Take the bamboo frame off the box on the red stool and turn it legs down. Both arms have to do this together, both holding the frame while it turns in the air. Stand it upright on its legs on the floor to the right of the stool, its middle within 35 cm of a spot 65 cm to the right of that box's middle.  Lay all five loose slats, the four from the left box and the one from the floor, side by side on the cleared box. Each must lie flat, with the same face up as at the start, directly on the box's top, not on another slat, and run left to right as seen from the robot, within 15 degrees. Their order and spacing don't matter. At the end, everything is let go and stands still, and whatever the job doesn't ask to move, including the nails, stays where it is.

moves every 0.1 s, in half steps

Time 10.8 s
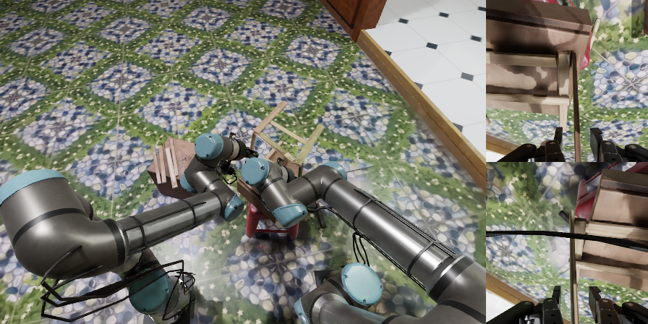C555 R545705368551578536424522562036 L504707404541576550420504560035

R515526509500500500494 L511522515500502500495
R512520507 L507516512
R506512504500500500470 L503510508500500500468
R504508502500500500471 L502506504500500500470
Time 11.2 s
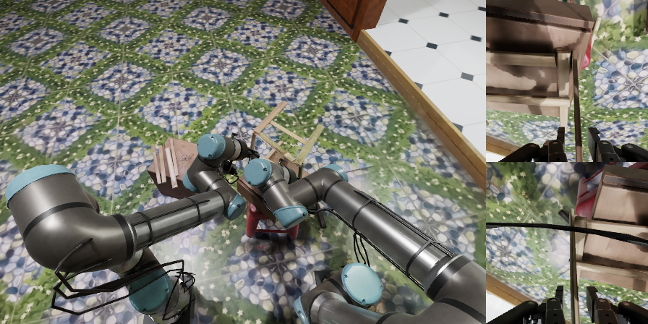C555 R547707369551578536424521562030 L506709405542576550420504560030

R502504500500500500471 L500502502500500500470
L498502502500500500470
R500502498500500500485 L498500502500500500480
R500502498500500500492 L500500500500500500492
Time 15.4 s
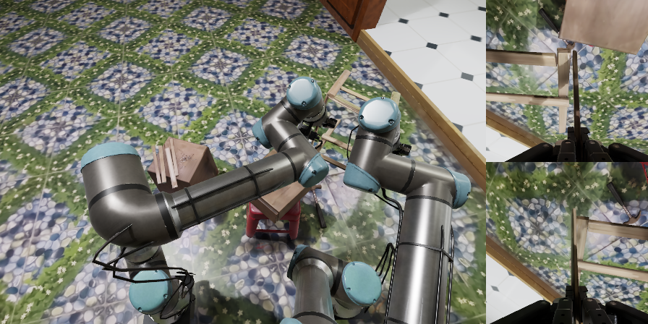C555 R606664370548582531421526556009 L562668404537581545417508555009

R523532510488492503492 L512542495488492503492
R523534510488492503492 L512542495486492503492
R523534510486492503492 L512544493486492503492
R523536510486492503492 L514546493486492503492
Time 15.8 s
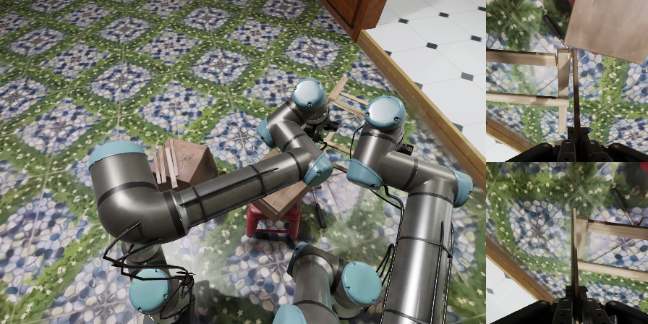C555 R609668371546584528418528551009 L565674403534585541415510551009

R525538510486492505492 L514548493486492503492
R525540510486492505492 L514548493486492503492
R525540510486492505492 L516548493486492503492
R527542510484492505492 L516550493484492503492
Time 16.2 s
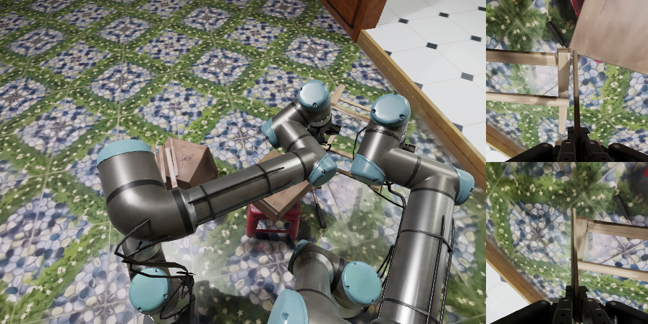C555 R612671372544586525417529547009 L566678403532587538413511548009

R525538510486492503492 L514546493486492503492
R525538510486492503492 L514546493486492503492
R523540510486492503492 L514546493486492503492
R525540512486492503492 L515546491486492505492
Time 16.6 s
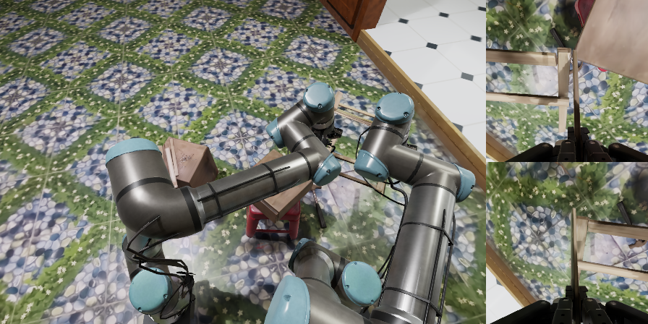C555 R615676373542588521415530542009 L569684402530589534411513544009

R525542512486492505492 L515548491484492505492
R525542512484492505492 L517548491484492505492
R525542512484492505492 L517548491484492503492
R525542512484492505492 L517548491484492503492
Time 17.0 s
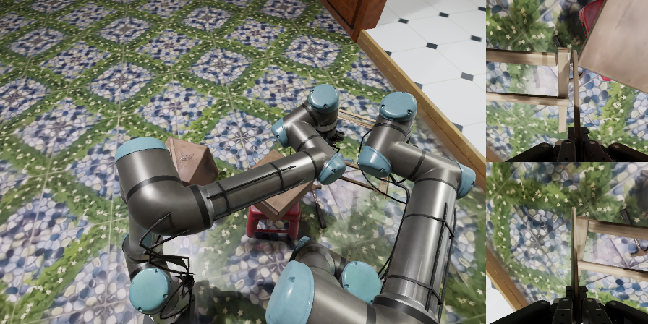C555 R619680375540590517413532537009 L571689401526592529410513540009

R523536510486492503492 L514542493486492503492
R523538510488492503492 L515542491486492503492
R523538512488492503492 L515542491486492503492
R523540512486492503492 L515544491486492503492
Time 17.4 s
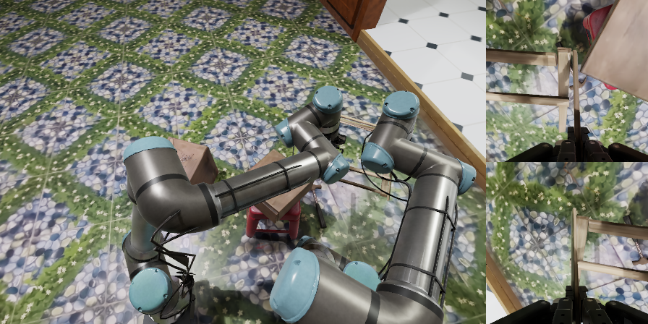C555 R622685376538592512411533532009 L573695399524594524408515536009

R523542512486492503492 L517546491486492503492
R525544512486492505492 L517546491484492503492
R525542512484492503492 L519546491484492503492
R525542512484490503492 L519546489484490503492
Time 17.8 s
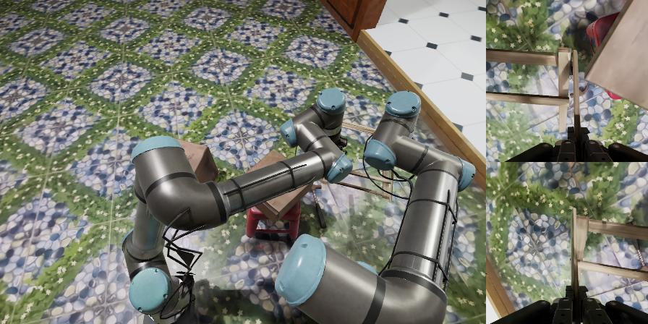C555 R625690377536593508409533527009 L575700398522596519406515532009

R523538510486492503492 L517542491486492503492
R523538510486492503492 L517542491486492503492
R523538510486492503492 L517540491486492503492
R523540510486492503492 L517542491486492503492
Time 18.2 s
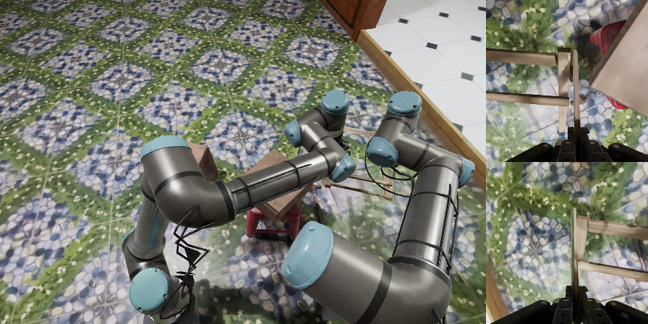C555 R629694378534594504408533522009 L578705397520597514405515528009

R523542512486492503492 L517542489486492503492
R523542512486492503492 L517544489486492503492
R523542512486492503492 L517544489484492503492
R523542512484492505492 L519544489484492503492
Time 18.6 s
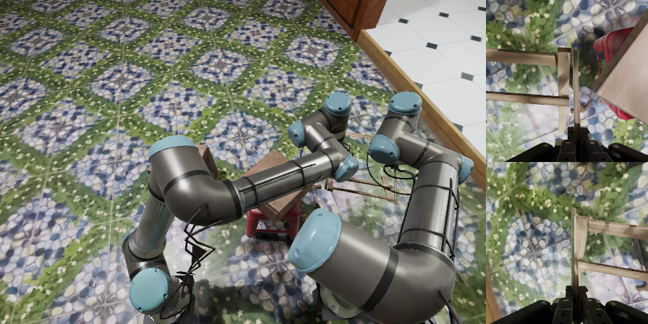C555 R631699380533594500407533517009 L580710396518598509404515524009

R523540510486492503492 L517540489486492503492
R523540510486492503492 L517540489486492503492
R521542509486492503492 L517540489486492503492
R523542510486492503492 L519542489486492503492
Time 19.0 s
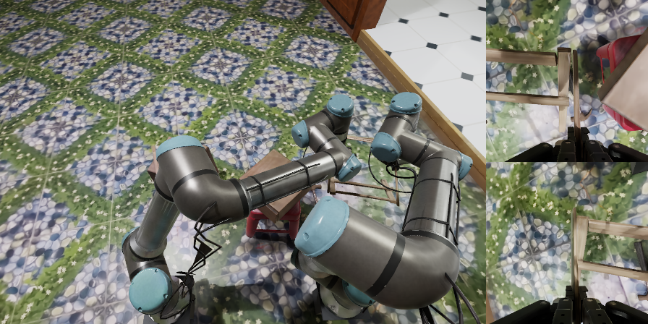C555 R635704381532595495406532512009 L582715395516599503403515519009

R523542512486492503492 L519542489484490503492
R523544512484490503492 L519542489484490503492
R523544512484490503492 L519542489484490503492
R521544511484490503492 L519542489484492503492
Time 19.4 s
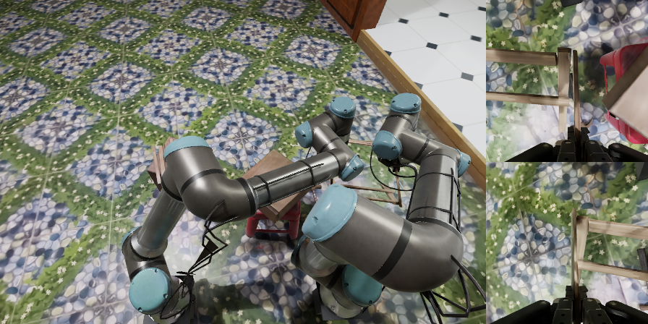C555 R638709382531595490405531506009 L585720393514599498402515515009

R521542509486492503492 L519540491486492501492
R521542509486492503492 L519540491486492501492
R521542509486492503492 L519538489486492501492
R521544509486492503492 L519538489486492503492
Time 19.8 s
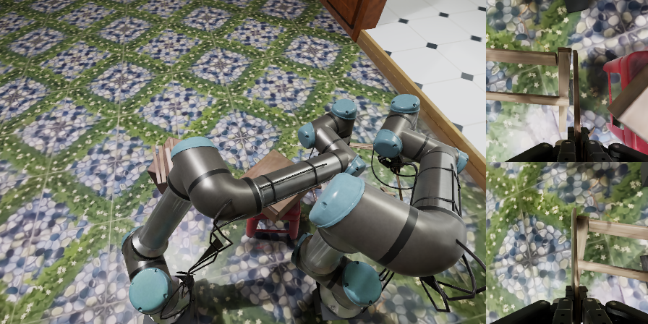C555 R641713383530594486405530501009 L587725392514599493402514511009

R521544509484492503492 L519538489486492503492
R521544509484492503492 L519540489486492503492
R521544509484492505492 L519540489484492503492
R521546509484492505492 L519540489484492503492
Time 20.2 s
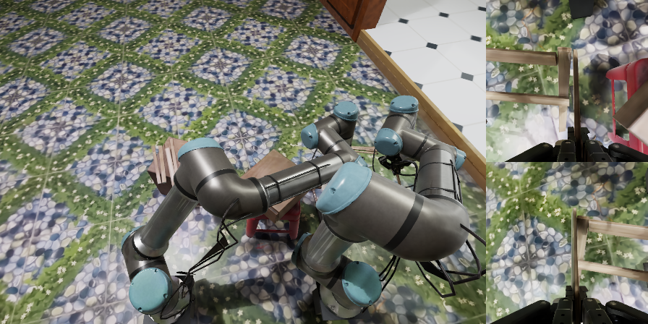C555 R643718385529594481404528496009 L589729391512598487401513507009

R519544509486492505492 L519538489484492503492
R519544509486492503492 L519538489486492503492
R519544509486492503492 L519538489486490503492
R519544509486492503492 L519538489486490503492
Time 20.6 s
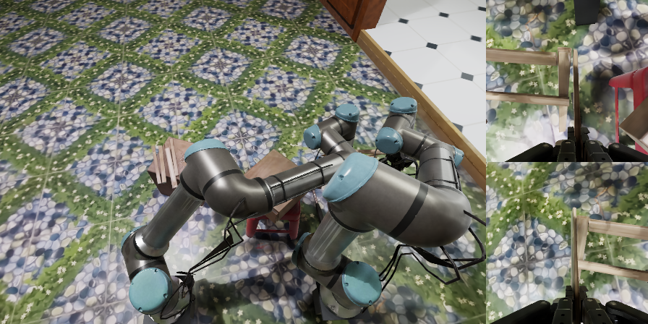C555 R646723386528593477404526491009 L592734390511598482401512502009

R519546509486492503492 L519538489486490503492
R519546509486492503492 L519538489484492503492
R519546509484492503492 L519538489484492503492
R520546507484492503492 L521538489484492503492
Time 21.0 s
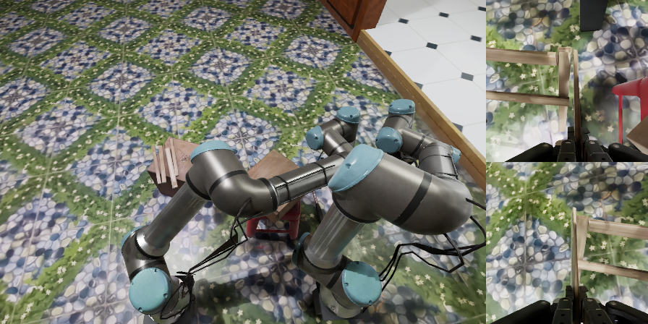C555 R649729387527592472404524487009 L594738388510597476401510498009

R520544507484492503492 L519536489486492503492
R520544507486490503492 L519536489486492503492
R520544507486490503492 L519536489486492503492
R519546509486490503492 L519536491486492503492
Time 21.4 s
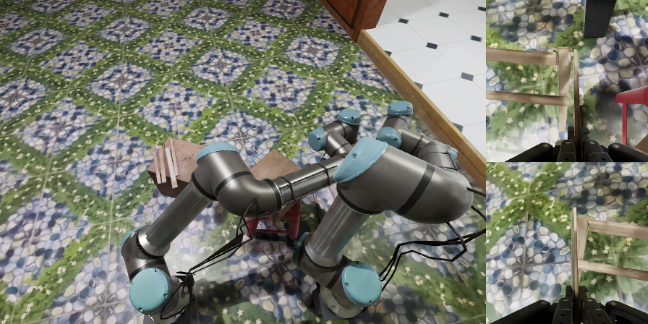C555 R652734388527591468404522482009 L597742387510595471401509494009

R519546509486492503492 L521536491486490503492
R519546509484492503492 L521536491486490503492
R520546507484492503492 L521536491486490503492
R518546507484492503492 L521536489486492503492
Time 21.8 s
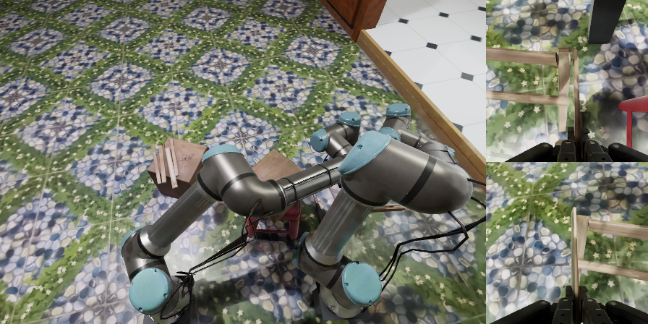C555 R654739389527589463405519477009 L600747385510594466401507490009

R518546507484492503492 L519536491486492501492
R516546507486492503492 L519536491486492501492
R516546507486492503492 L519536491486492501492
R516546507486492503492 L519534491486492503492
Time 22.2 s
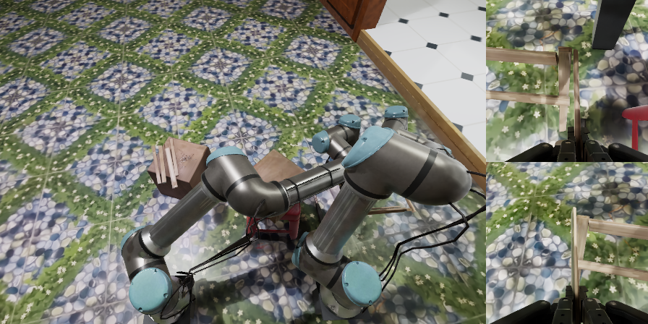C555 R657744390527587459405516473009 L602751384510592461401505487009

R518546507486492503492 L521534491486492503492
R518546507486492503492 L521534491486492503492
R518548505486492503492 L521536491486492503492
R518548505486492503492 L521536491486492503492
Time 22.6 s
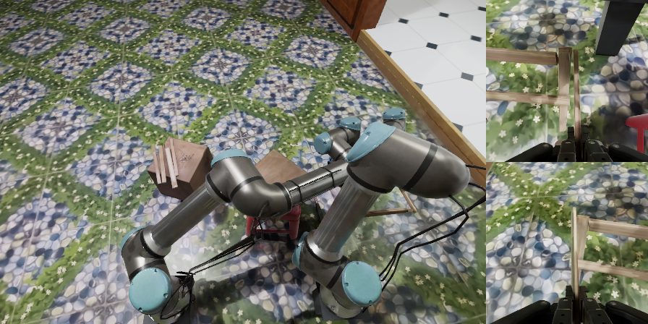C555 R660749391527585455406513470009 L605755383510589456401502483009

R516546505486492503492 L519536491486492501492
R516546505488492501492 L518536493488492501492
R516546505488492501492 L518536495490494501492
R516548503490494501492 L518538495490494501492
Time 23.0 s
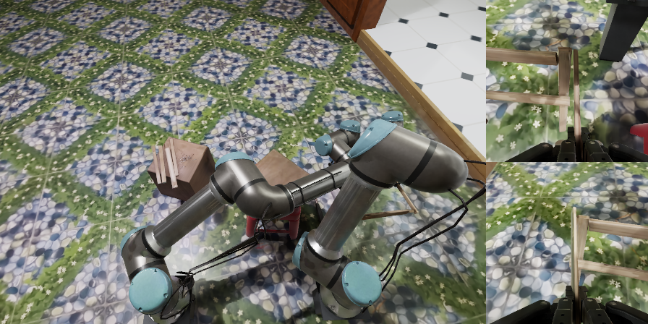C555 R662754391527583452406511466009 L607759382510587452402501481009

R516548503490494501492 L518538497490494501492
R516548503490494501492 L518538497492494501492
R516548503490494501492 L518540495492494501492
R516548503490494501492 L518540495492494501492
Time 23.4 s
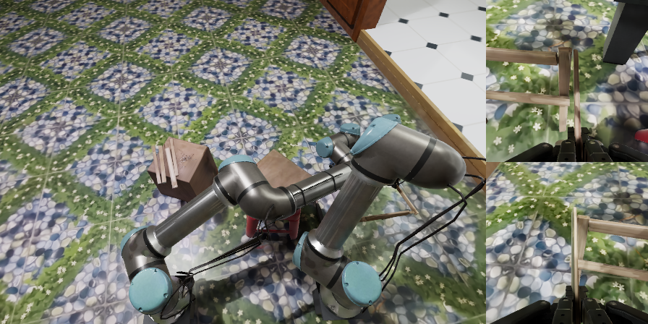C555 R664760392527582450407509464009 L610764381510586449402499478009

R516548503490494501492 L518538495492494501492
R516548501492496501492 L518540497492496501492
R516548501494496500492 L518540497494496502492
R514546499 L518540499
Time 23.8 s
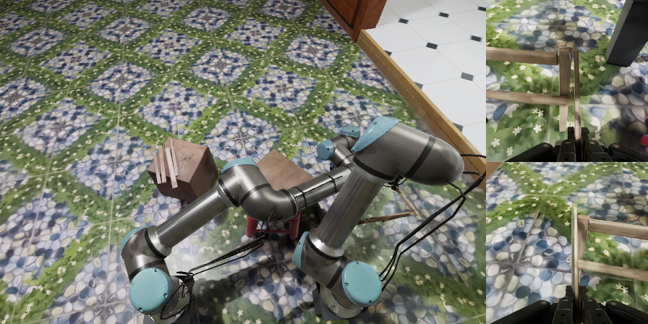C555 R666765392528581448408507462009 L612769380511584447403497477009

R512540499 L514536499
R510534499 L512530499
R506524498498500500524 L508522501498500500523
R502516498498500500524 L506514500498500500523
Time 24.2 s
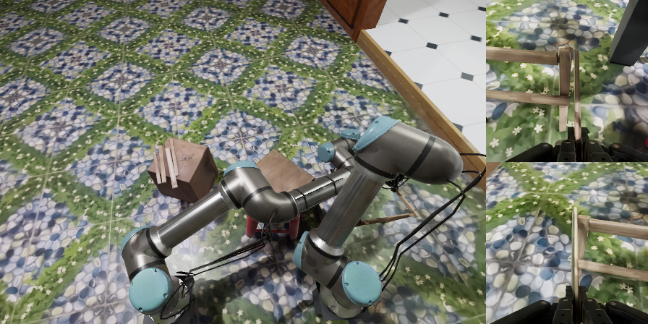C555 R668769392528580447408507461009 L614772380510584447403497476009

R500510498498500500524 L502508500498500498523
R498506498498500500524 L500504500498500498523
R498504500498500500513 L500502500498500498517
R498504500
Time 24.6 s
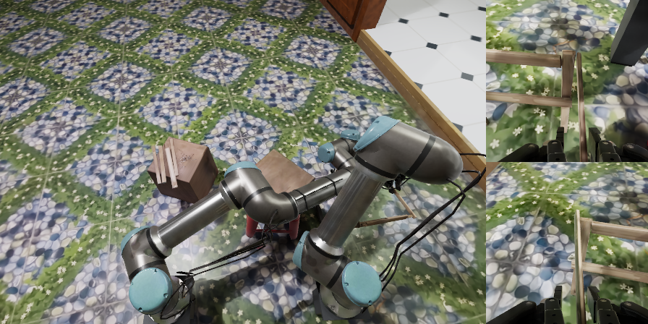C555 R668770392528580447408506461033 L614773380511584446403497476031

hold
hold
hold
hold
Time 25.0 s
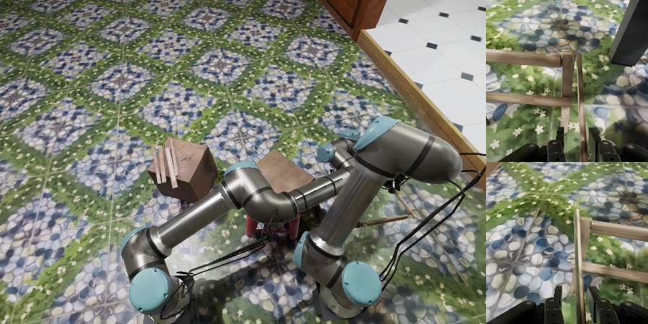C555 R668770392528580447408506461033 L614773380511583446403498476031

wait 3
R495486508 L495480512
R491474517 L488464523
R490450529500500500513 L467434544504500502509
R490428537500500500513 L446412561504500502509
R506412532500500500513 L421396571506500502509
